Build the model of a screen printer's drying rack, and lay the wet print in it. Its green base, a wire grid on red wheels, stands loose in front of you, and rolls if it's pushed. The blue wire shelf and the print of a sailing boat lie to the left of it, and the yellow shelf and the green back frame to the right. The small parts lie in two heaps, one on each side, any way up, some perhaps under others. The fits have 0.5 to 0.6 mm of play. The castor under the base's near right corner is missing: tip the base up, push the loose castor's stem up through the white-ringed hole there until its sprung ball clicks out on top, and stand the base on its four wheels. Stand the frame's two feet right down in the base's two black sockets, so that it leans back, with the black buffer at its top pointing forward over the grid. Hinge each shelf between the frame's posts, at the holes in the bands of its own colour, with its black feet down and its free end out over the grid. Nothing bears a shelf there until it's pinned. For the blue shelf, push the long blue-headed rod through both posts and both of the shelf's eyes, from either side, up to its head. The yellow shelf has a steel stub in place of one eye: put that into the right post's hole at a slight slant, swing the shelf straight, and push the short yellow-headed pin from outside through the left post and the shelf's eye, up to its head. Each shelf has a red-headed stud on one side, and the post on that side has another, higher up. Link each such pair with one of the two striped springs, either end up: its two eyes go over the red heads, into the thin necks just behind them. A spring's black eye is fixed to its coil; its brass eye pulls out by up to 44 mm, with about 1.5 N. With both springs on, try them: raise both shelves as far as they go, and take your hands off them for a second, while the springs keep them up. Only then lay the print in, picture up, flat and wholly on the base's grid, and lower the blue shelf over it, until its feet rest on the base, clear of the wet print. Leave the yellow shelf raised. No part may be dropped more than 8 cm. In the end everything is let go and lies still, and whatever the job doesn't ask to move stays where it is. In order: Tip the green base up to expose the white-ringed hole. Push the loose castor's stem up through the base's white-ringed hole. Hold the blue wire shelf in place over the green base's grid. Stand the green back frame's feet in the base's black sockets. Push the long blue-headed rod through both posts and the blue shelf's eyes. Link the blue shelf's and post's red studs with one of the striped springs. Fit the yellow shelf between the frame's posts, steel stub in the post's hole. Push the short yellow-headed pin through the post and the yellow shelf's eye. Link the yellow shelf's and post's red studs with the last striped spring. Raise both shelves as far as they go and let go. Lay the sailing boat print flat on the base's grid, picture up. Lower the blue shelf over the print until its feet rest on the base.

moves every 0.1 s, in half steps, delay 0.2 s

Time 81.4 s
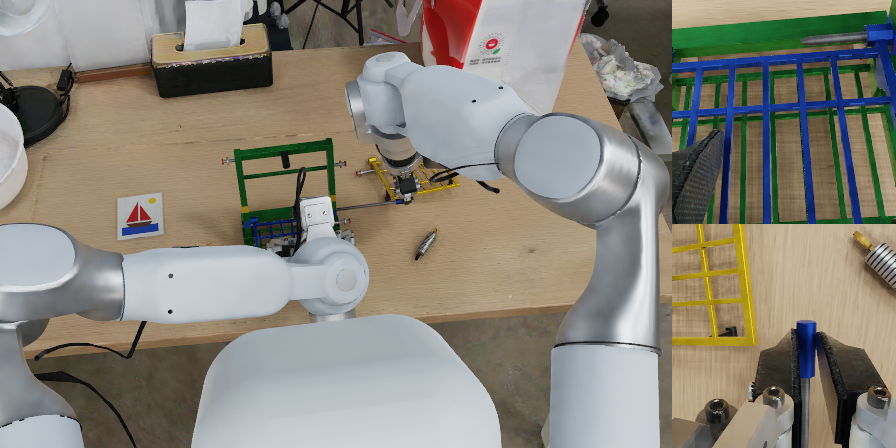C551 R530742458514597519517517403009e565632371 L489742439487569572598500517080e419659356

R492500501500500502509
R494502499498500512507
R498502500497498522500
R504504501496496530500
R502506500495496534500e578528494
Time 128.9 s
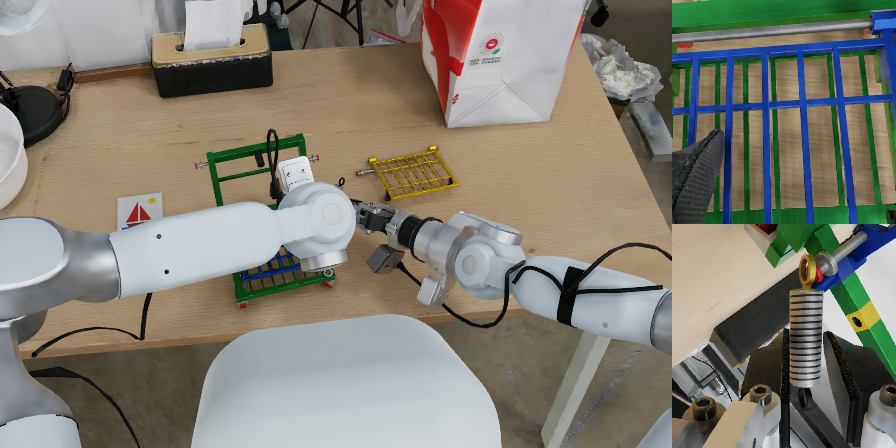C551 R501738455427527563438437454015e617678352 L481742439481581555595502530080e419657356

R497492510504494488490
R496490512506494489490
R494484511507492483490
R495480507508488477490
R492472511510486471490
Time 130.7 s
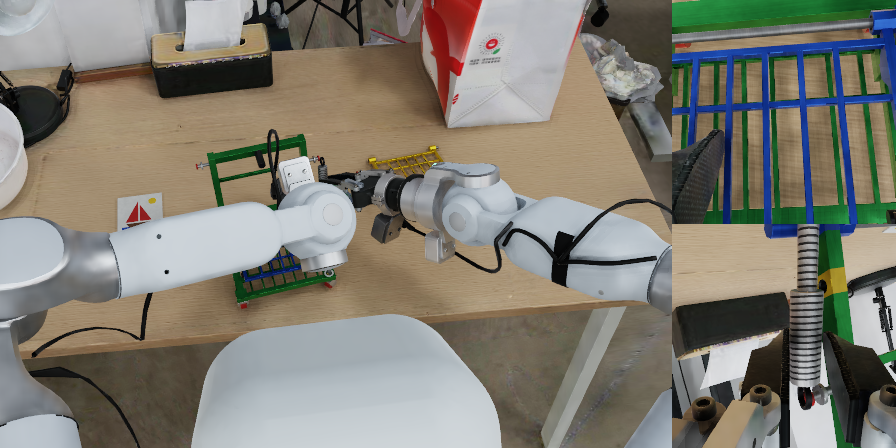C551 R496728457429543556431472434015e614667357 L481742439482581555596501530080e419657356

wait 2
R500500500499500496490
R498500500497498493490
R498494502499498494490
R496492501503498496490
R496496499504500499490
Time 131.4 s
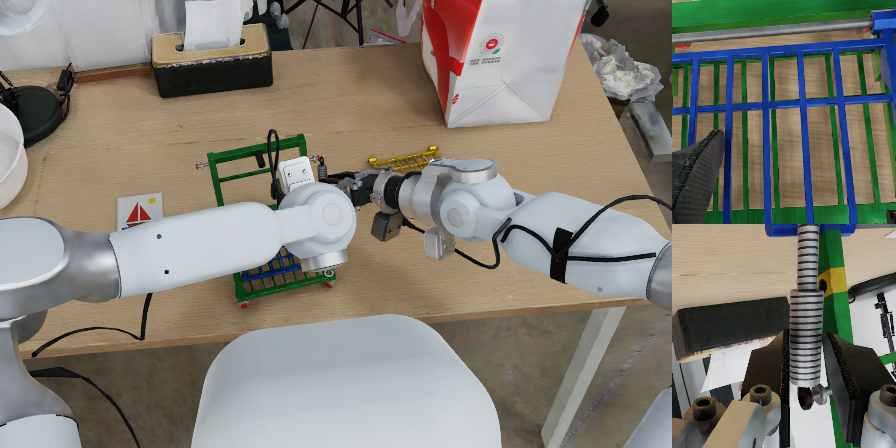C551 R496728457430545555430473434015e614666357 L481742439482581555596501530080e419657356

R499500496506500499490
R499506494
R499510494
R499510496494498497490
R498512498491498495490
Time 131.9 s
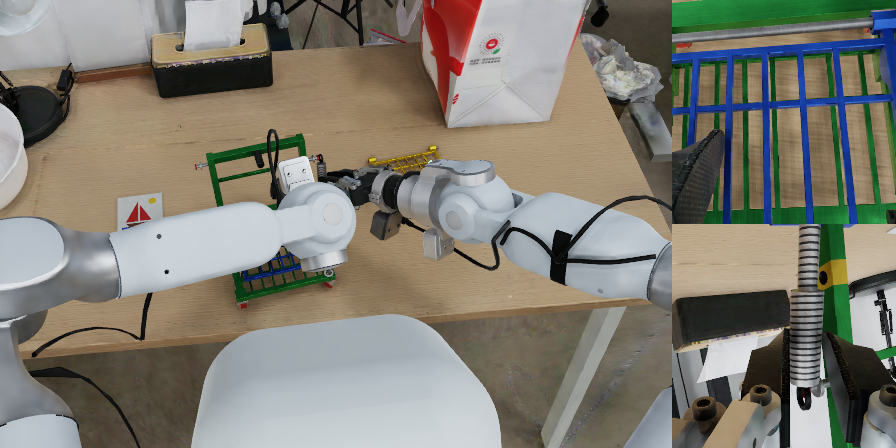C551 R496727457430544557430476433015e614666357 L481742439482581555595502530080e419657356

R495502503492498497490
R493494505
R494494501502500498490
R495494495508498499490
R495496495507496497490
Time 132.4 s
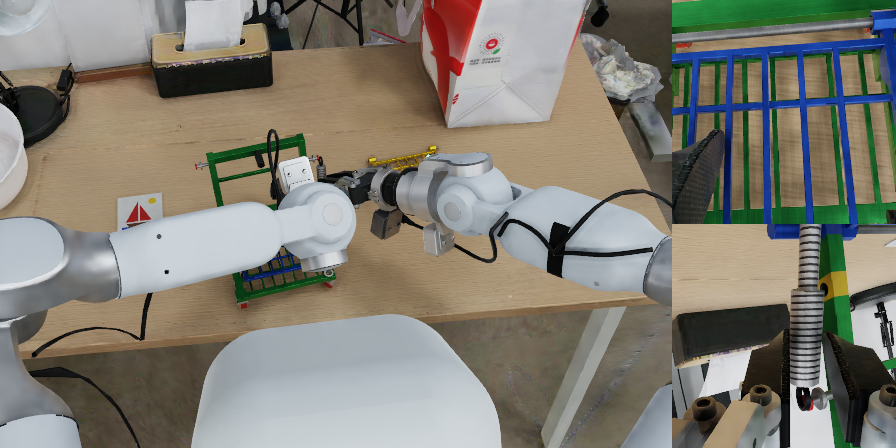C551 R496728457431548554430475433015e612665358 L481742439482581555595502530080e419657356

R493500493503496494490
R493502495501496494490
R493502495
R493502495
R493502495
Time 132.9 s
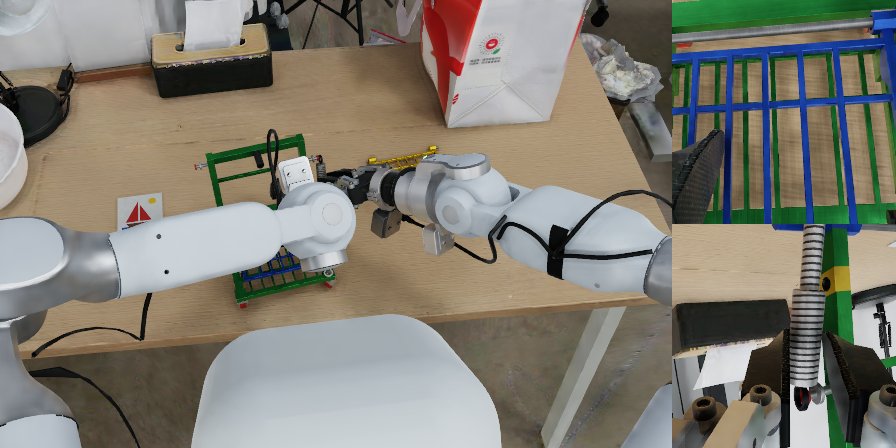C551 R496727457432547555430479431015e613665358 L481742439481581555595502530080e419657356

R493502495
R495502495
R495502493
R495502493
R495502495
R495502495
R496500497
R498500500
R496500497504498501490
R497502495508498501490
R497502495502498500490
R496504497494498497490
R496500501492500497490
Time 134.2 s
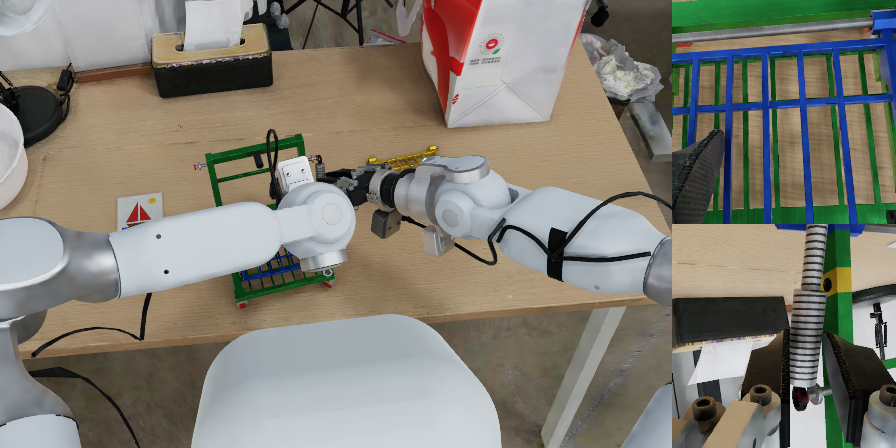C551 R495727457431546556431482430015e612665358 L481742439481581555595502530080e419657356

R493492505
R493488503502500500490
R494486501506498501490
R494486497508498503490
R497488495510500503490
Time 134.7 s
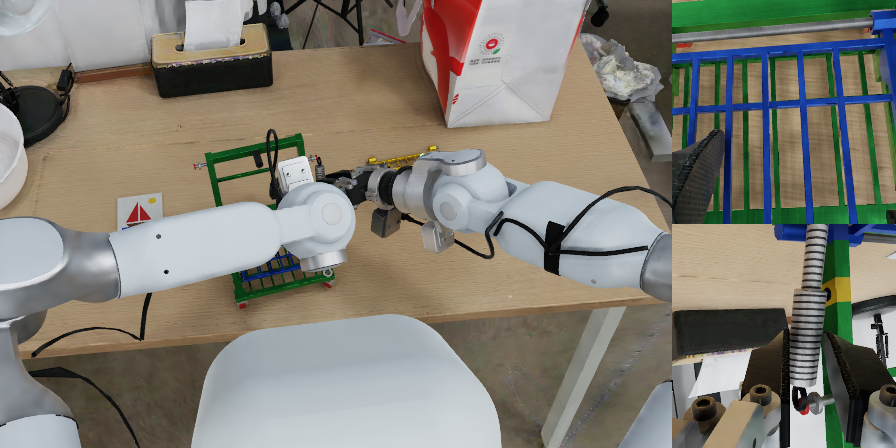C551 R495728457432550554431482430015e612664359 L481742439481581555595502530080e418657356

R494492497504500503490
R492498497498498500490
R490496497499496496490
R488496496503496494490
R490496497
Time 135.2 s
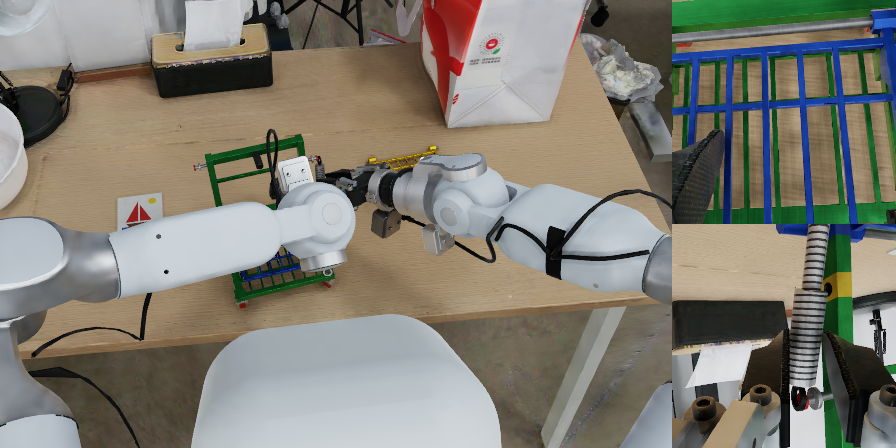C551 R495727457432548555431484429015e612664358 L481742439481581555595502530080e418657356

R491496495
R491496495 L504500499
R491496495 L504500499
R491496495 L504500499
R491496495 L504500499
R491496495 L504500499
R491496495 L504500499
R496496497 L504500499
R500496500 L504500499
R504496501 L504500499
R510496503 L504500499
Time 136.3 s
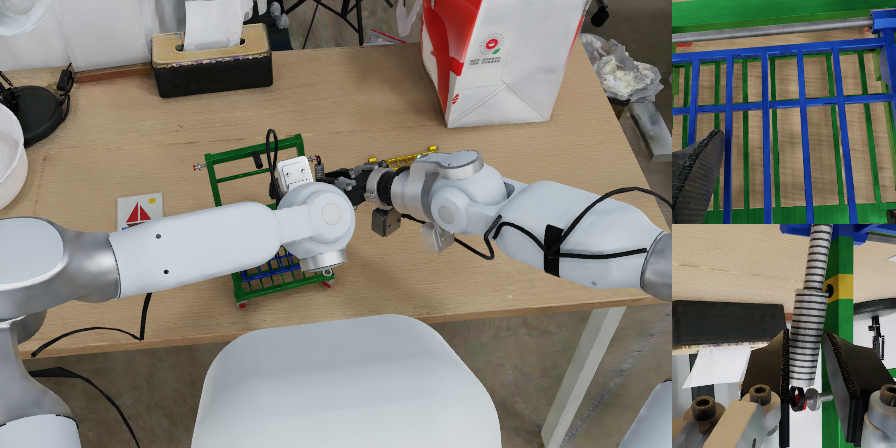C551 R495727457433550555432487428015e611663359 L480742439481581555595502530080e418657356

R511496506
R513496508
R515496510
R514496512
R514496512
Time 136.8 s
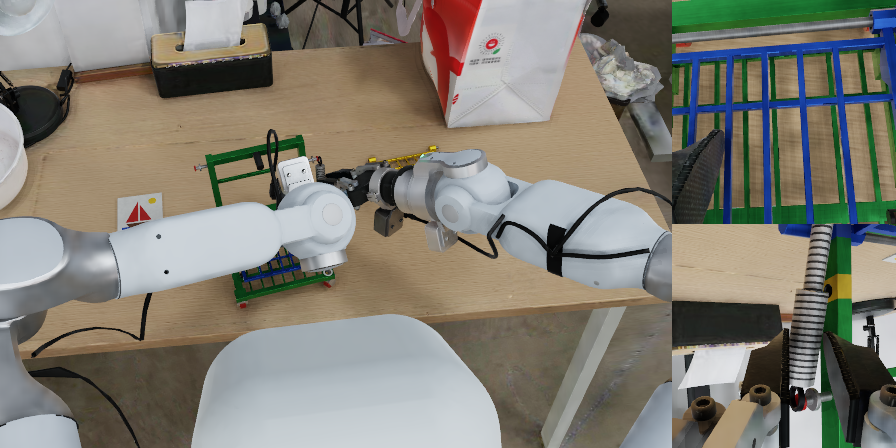C551 R496727457432549554433486427015e612663358 L481742439481581555595502530080e419657356

R514496512
R512496512
R512496512
R512496512
R513496510
R511496510
R509498507
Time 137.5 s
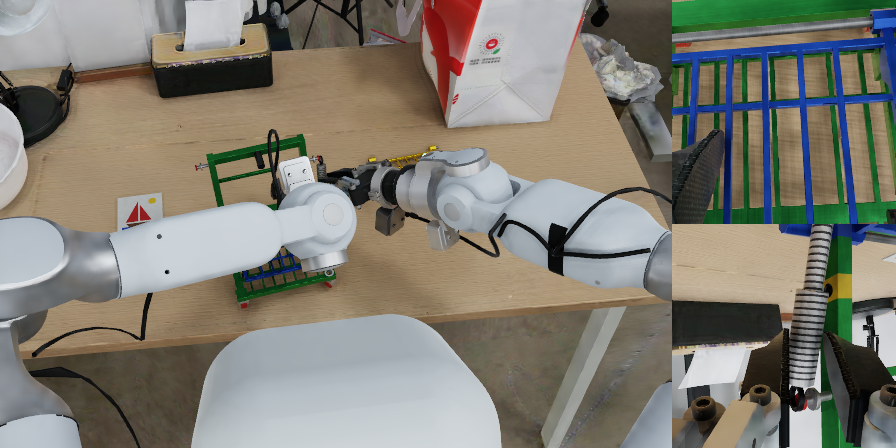C551 R496727457431549553433486427015e612663358 L481742439482581555596501530080e419657356

R507498507 L496500499
R507498507 L496500499
R505500505495504503490 L496500499
R503500505489504504490 L496500499
R502502502487504506490 L496500499
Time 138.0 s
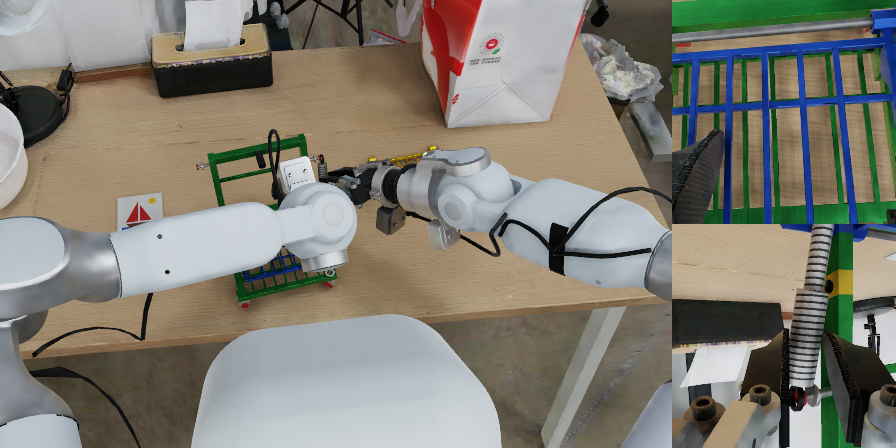C551 R496727457431549554433486427015e612663358 L482742439482581555596501529080e419657356

R498502500487502506490 L494500501
R494504497487502506490 L494500501
R491504495487502506490 L496500501
R489504492491500505490 L496500501
R489502492 L496500501
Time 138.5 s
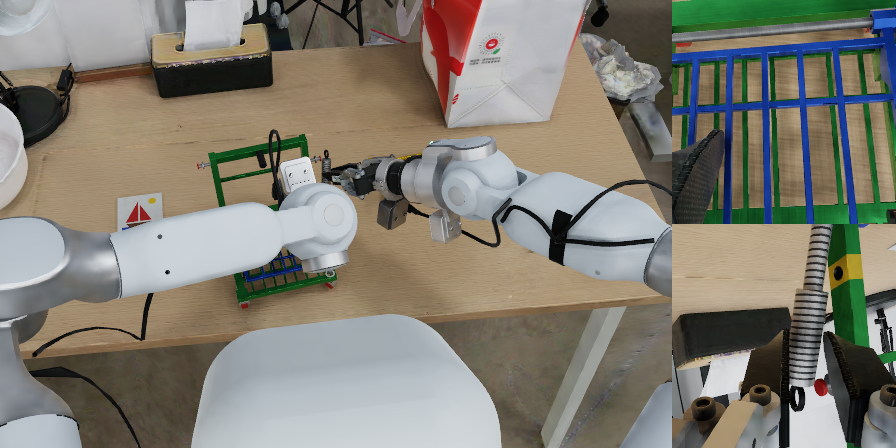C551 R498726459431551552431475433015e612663359 L482742439482581555596501529080e419657356

R489504490
R489504490
R489504490
R489502490
R491502493
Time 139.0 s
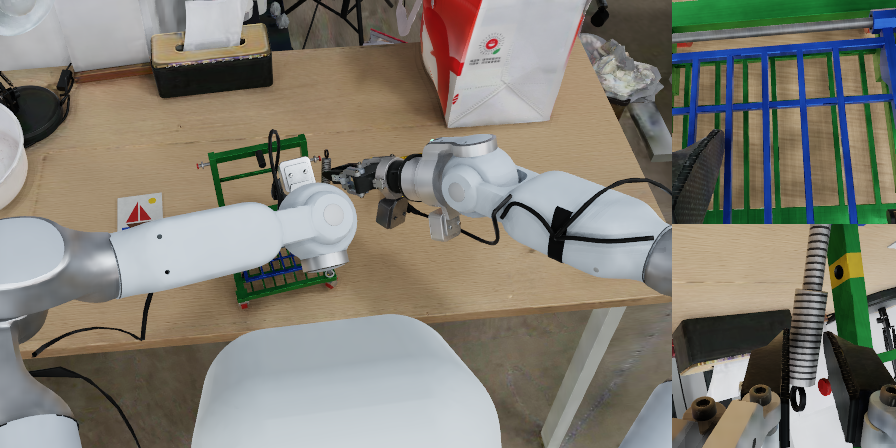C551 R497727459431551551431473434015e612663359 L481742439482581555596502529080e419657356

R493500495
R495500495
R496498497
R496500497
hold
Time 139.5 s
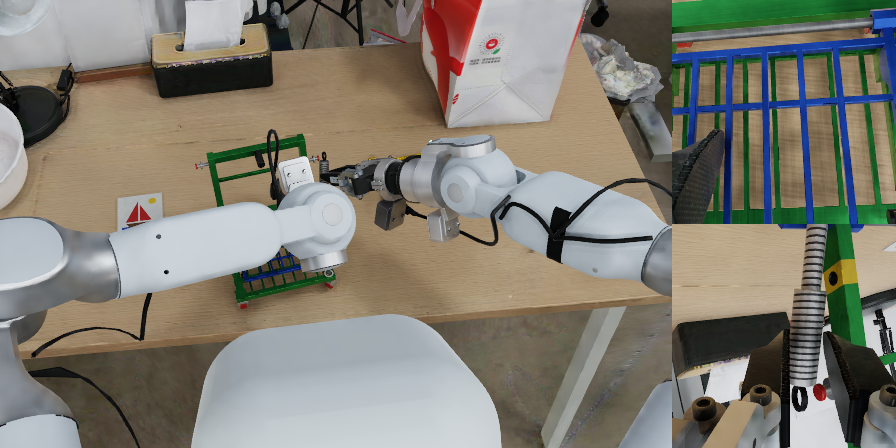C551 R497727459430551550431472433015e611663359 L481742439482581555595502530080e419657356

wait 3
R498500498500498498490
R496500497501498494490
R496500499501496492490
R496500499501496492490
R498500502501496492490
R498500502503498492490
R500500502503498494490
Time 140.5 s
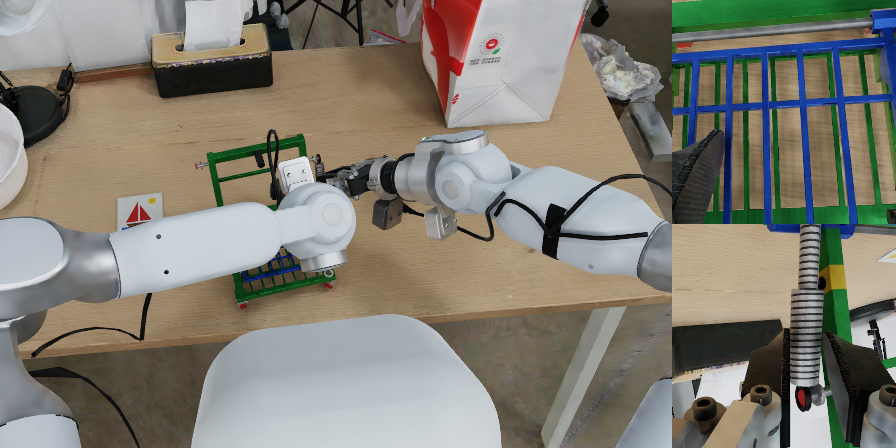C551 R495727458431554548432474431015e610663360 L481742439482581555595502530080e419657356

R502500500505498497490
R502500500
R504500499504500499490
R504500499506500499490
R504502499506500499490
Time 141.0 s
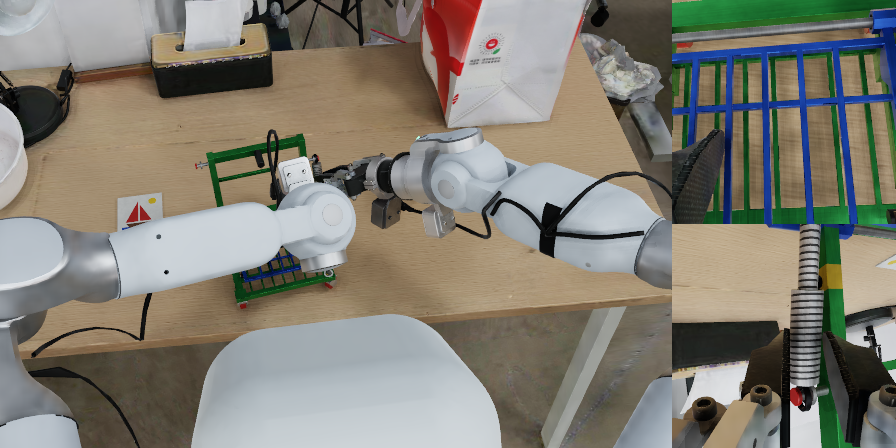C551 R494727457432555549433479429015e609662360 L481742439481581555595502530080e419657356

R502504498505500497490
R502504498503500494490
R500504498503498492490
R498502498503496492490
R498502498501498494490
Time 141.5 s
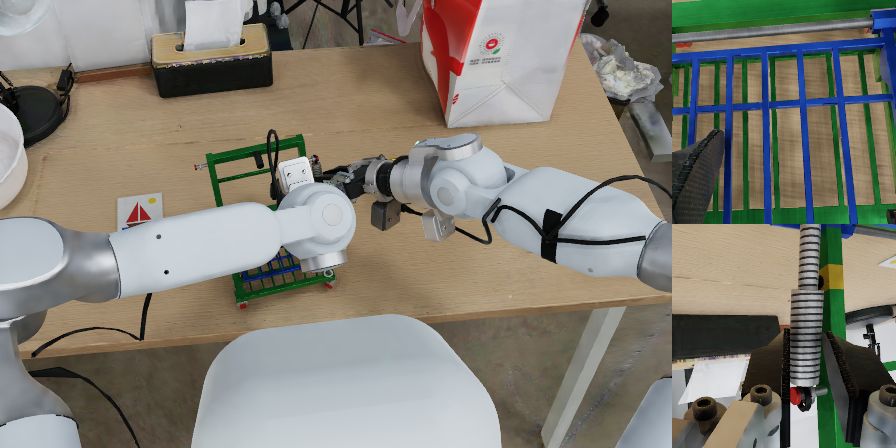C551 R494726457433554550432483428015e610662360 L481742439481581555595502530080e419657356

hold
hold
hold
hold
hold
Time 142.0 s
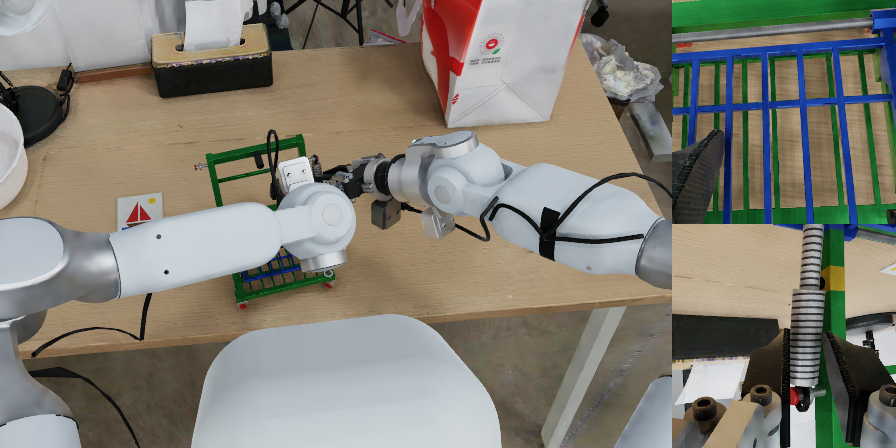C551 R494726457434556550433485428015e610661360 L481742439481581555595502530080e419657356

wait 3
R500504500
R502506498
R504508499500498500514 L502500500502500502490
R504508499500498500508 L502502500504500503490
R513500494500500502506 L502504502510500503514
R524492491 L500504502514500504507
R536486489496508501500 L501500496510500503506
R542482492491514503500 L498498488506500503500
R538488502489522508500 L485484481
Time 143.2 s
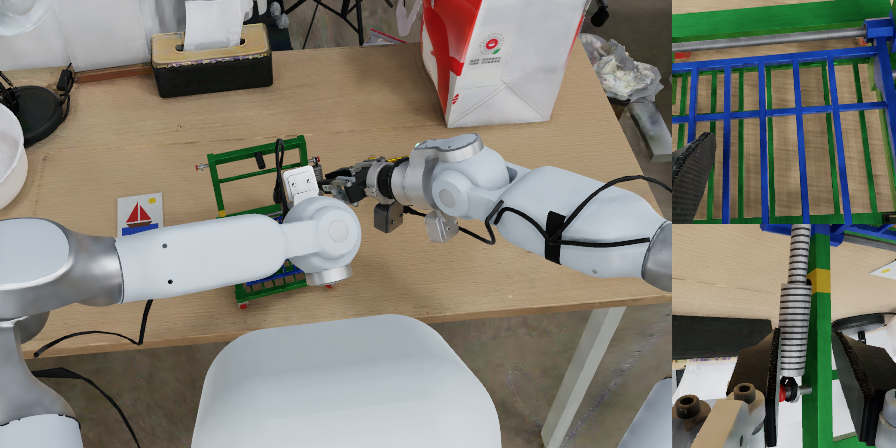C551 R495726454433555549434484427023e611661359 L482742440480577560595501530087e419657356

R533498509484528510500 L472472473
R527508510482528509500 L445468477498496500500
R523510510482526509500 L430474479e442468467
R521508509487522508500 L431480486498496498500e448472468
R521508509489520506500 L429486485498496500460
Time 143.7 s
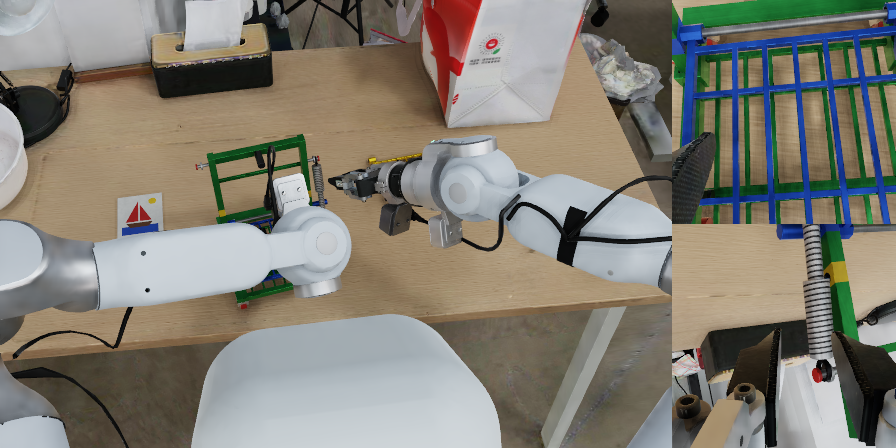C551 R501724454438557554424472442023e615661356 L479738434480577561596502529087e414654354

R521510511489522508500 L423490486498496500460
R521510511487522508500 L417494485498496500460
R521510509486522510523 L418496483496494499463
R521508511488522512523e505522497 L416498483496494499475
R521510509488520510517e505522497 L421498486498496498486
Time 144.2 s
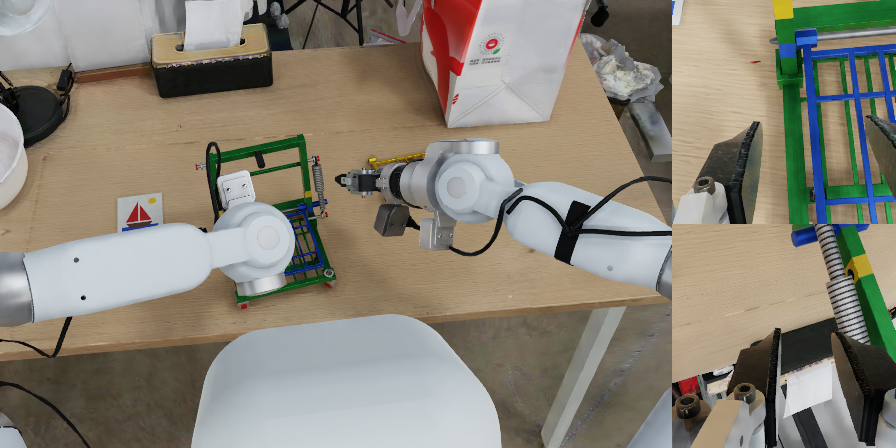C551 R504726455444559558417460461023e615662356 L463735430481579559595501530047e401650345

R523512510486522510525 L419502486498496498500
R523510512486524512521 L418504483
R521510511486522510515 L423504484498494500500
R521512509486522510521 L425506485496494499500e457518453
R523510512486524512518 L423506484e455522449
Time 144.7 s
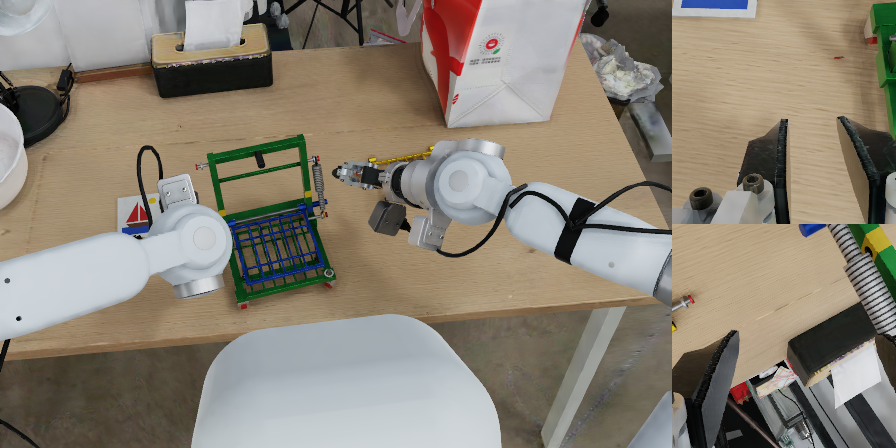C551 R507727457448560561417446483063e615666356 L443736426481581556595501531022e388650332

R523510512488520510513 L431510486
R523510512488522512500 L432514484496496497500
R526512514486526514500 L426514481496496499500
R523512510488520510500 L431510486498494500500
R523512512490520513500 L435508486498496500500
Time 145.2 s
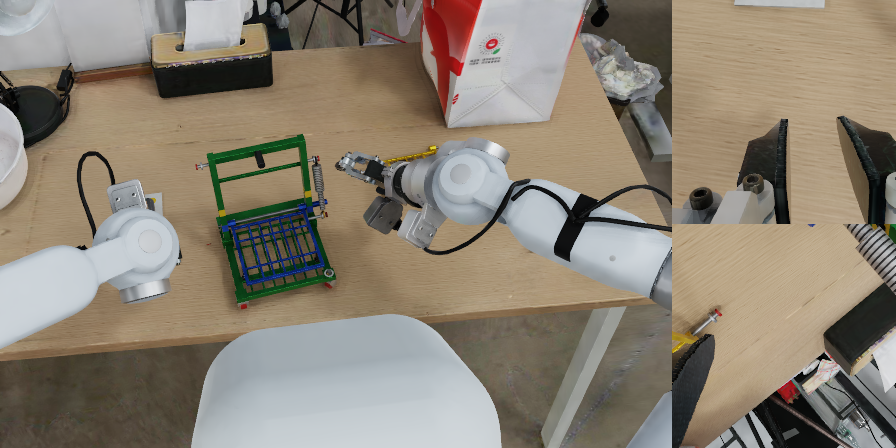C551 R509729458452562563423436504081e615668356 L428737423482583553595500532022e379653322

R525512512487526516500 L427510485496496499500
R525514510488520510500 L435508488e478518460
R527512510488520510500 L435506490e478522458
R528512514485526516500 L432512484498496498500
R523512510490520511500e503522496 L442512485498494498500
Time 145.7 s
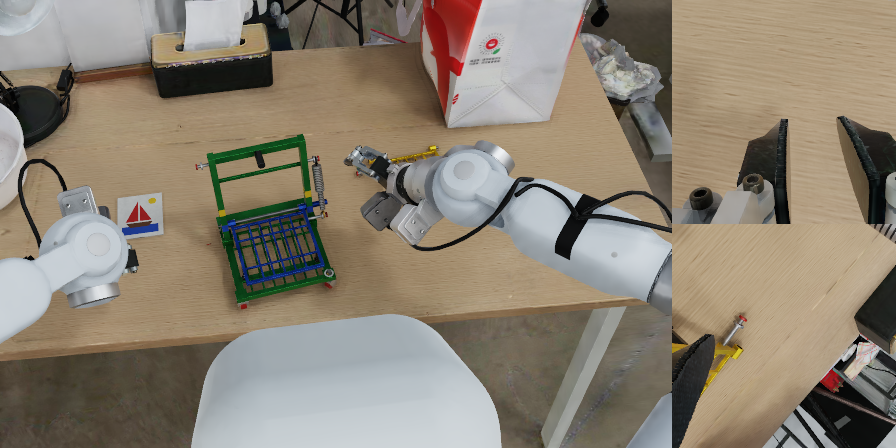C551 R512731460456562564434429523081e615670356 L414739420482584551594501533022e373655312

R525512510488520512500e503524494 L439510487498494500500
R523514510485526518500 L434512484496498499500
R530516515485530520500 L416512481496494499500
R528516512483530522500 L418506483498494500500
R528516512483530522500 L423506484
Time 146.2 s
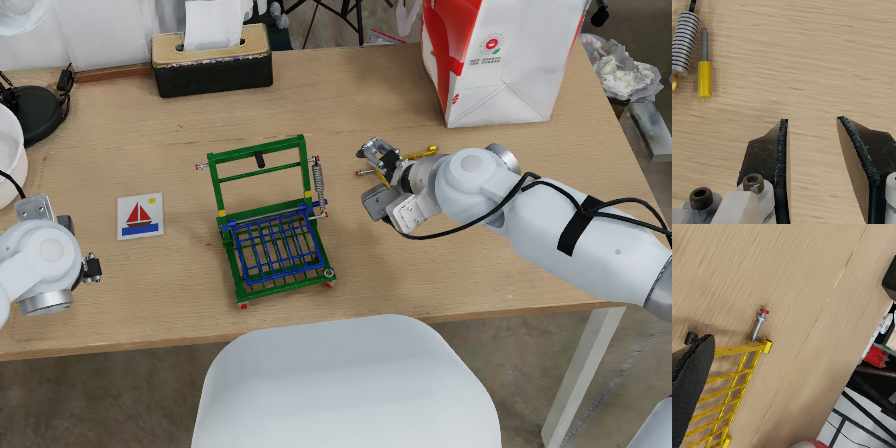C551 R515732461459563566451424543081e615675355 L401742416483586549594500534022e369658303

R528514514485530520500 L422506484498494500500
R526516512485530522500 L449504488
R526514512485530522500 L474500496
R528516512485530522500 L492500499
R526516512485530522500 L494500499
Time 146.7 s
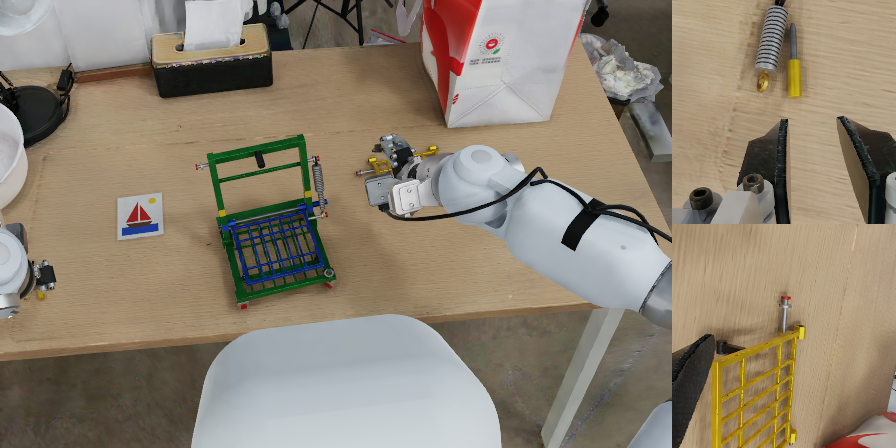C551 R518734463463565567477424561081e614679355 L387743413483587547593499536022e367659295

R528516512485530522500 L492500499
R528516512485530522500 L492500499
R528516512487532522500 L494500499
R527516510487530522500 Le501484504
R525518508485530522500 Le503482505
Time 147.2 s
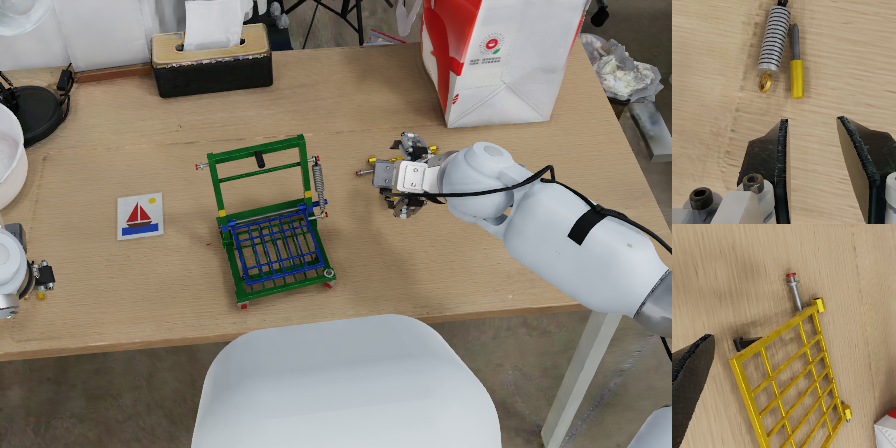C551 R523736466467566567513432573081e614684354 L386743413482587547593499536022e367659295

R529516510485530522500
R528514512487530522500e509438509
R538510518487530518500
R540506518489530517500
R536508518489532519500
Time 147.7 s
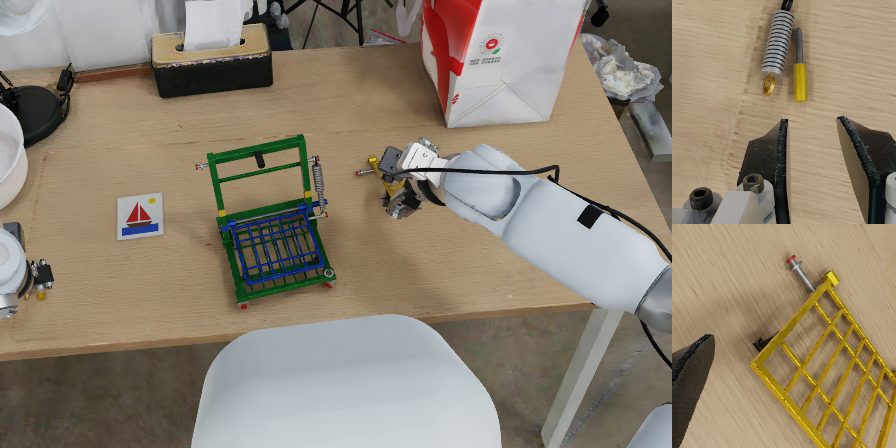C551 R525739467469568566545449573081e614681355 L386743413482586547593500537022e367657295

R534510513487530520500
R532510515487530520500 Le503484505
R532512515489532521500 Le503482505
R528512512489532521500
R527514510487530520500e500500502
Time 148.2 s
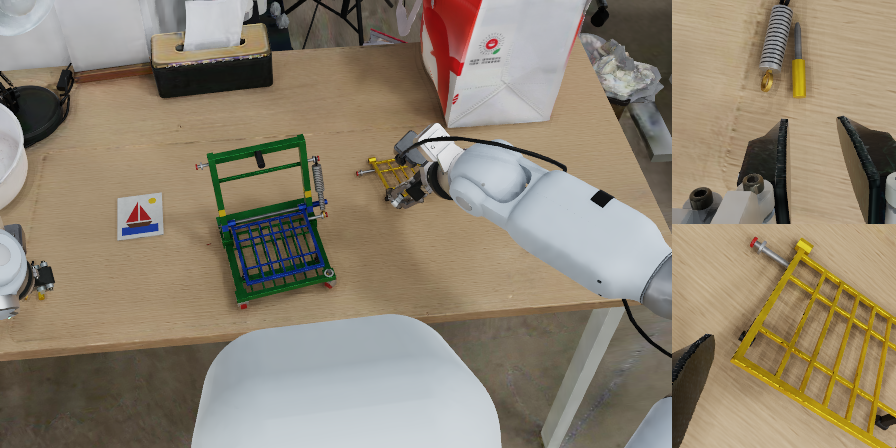C551 R530740470473570567571468562081e614676356 L386743413482587547593500537022e367656296

R527514510487530520500e498496502
R523508512494520511500
R521506509495516509500
R521510507492520515500e499488504
R523508510492522513500e499480504 Le503484505
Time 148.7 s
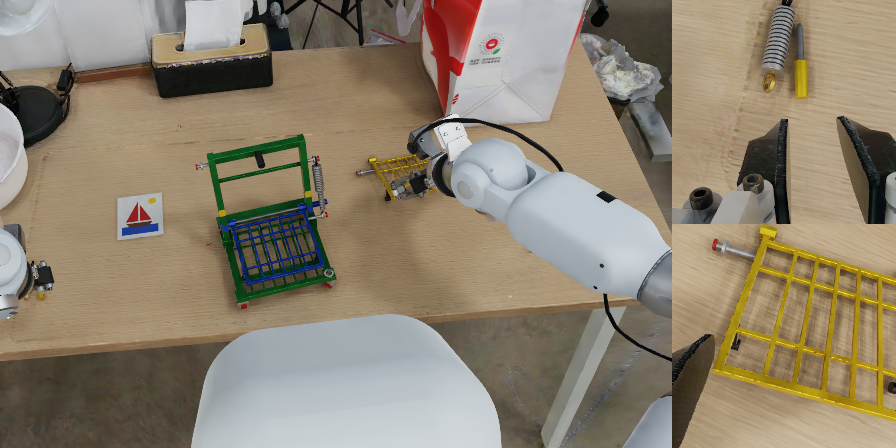C551 R533742472477572566587485547081e613676357 L386743413482587547593500537022e368655296

R526506512492522511500 Le503482505
R520504513494522513500
R523508512494520513500
R516508504495512507500e500486502
R514504504e502482502
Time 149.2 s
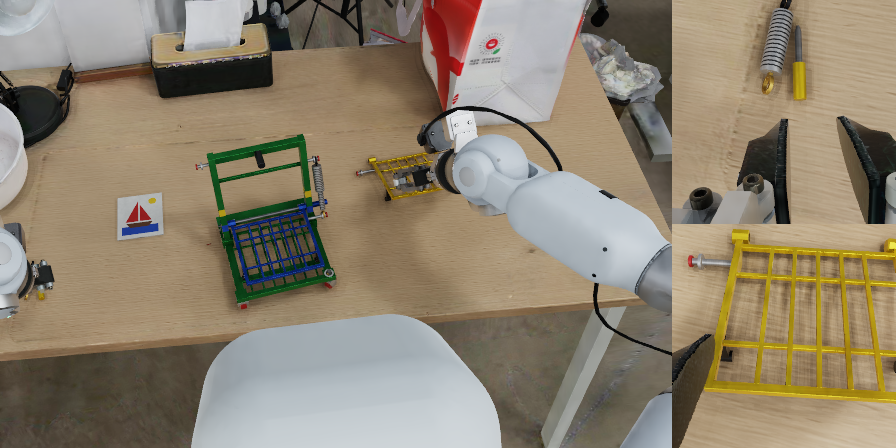C551 R535743474479574564595500531081e612675358 L386743413482586547593500537022e368653296

R514500504
R514500504
R512502504
R512502504
R510502503
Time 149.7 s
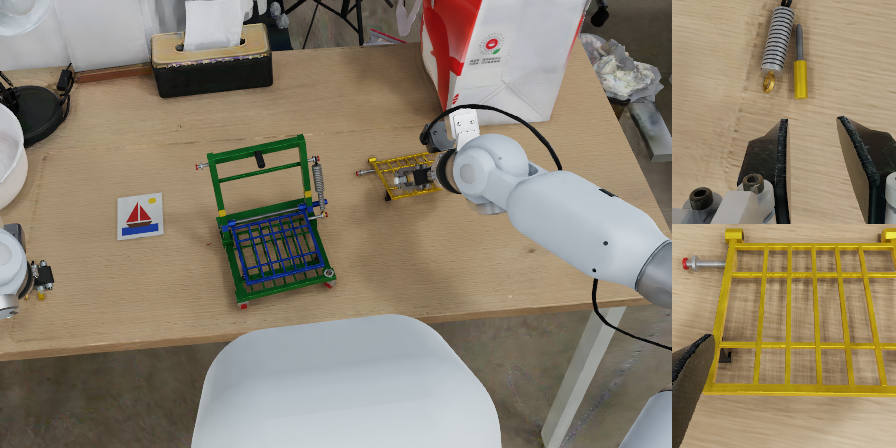C551 R536744474480574564596502528081e612673358 L386743413482586547593500537022e368652296

R506502501
hold
hold
hold
hold
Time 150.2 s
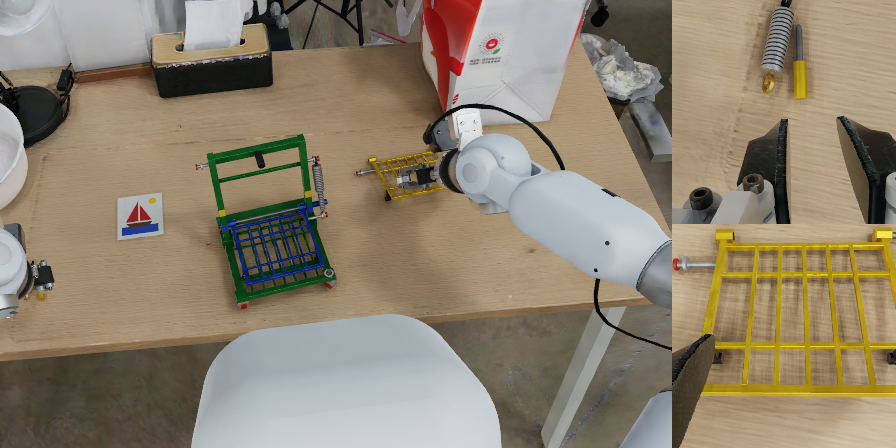C551 R537744474480574564596502527081e612673358 L386743413482586547593500537022e368652297

R498516516 L495520509500502500500
R494532529 L489538517500504500500
R493528521 L489536506
R493526517e479490517 L491534505
R492524523e477484519 L492532511498502500500
R494520523 L491532509
R495514519502498498500 L491528507498502502500
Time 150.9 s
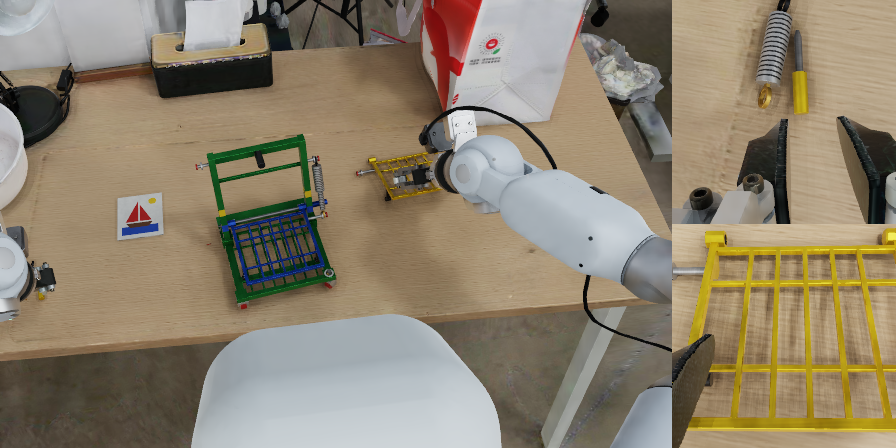C551 R536750479480574564596503527081e608674361 L385749416483586548594499535022e369653299

R494514515 L493524505
R496518512 L493522503
R495516509e482486513 L495518503e506492513
R495512509e482482513 L495516503e506490513
R496506512 L495514505
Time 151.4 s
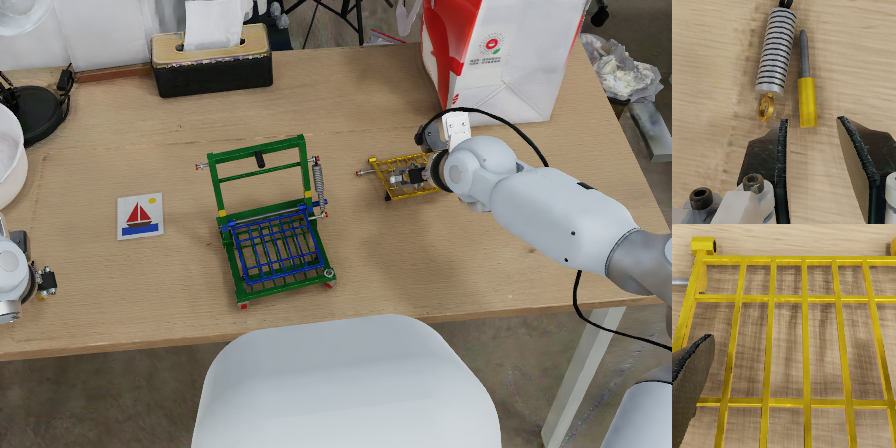C551 R535753483480574565596502528081e604674364 L383754418484587547594499534022e370654303

R496502512 L495510505
R497504508 L498510502
R497506504 L498510500
R496506501500500500460 L498506500500502500478
R496504499500500500460e493490505 L498506498500502500478
